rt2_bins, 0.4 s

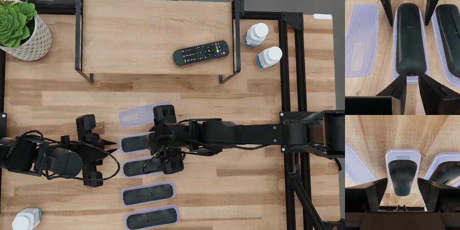R -14 -15 22, -8 56 -83, -99 -15 0, 55. L -29 104 50, 10 -76 -64, -99 -13 0, 11. Camera -1 3 851, 8 -9 -99, -1 -100 9

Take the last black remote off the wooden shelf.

0 129 127 134 128 128 129 69 129 128 134 126 132 129 222
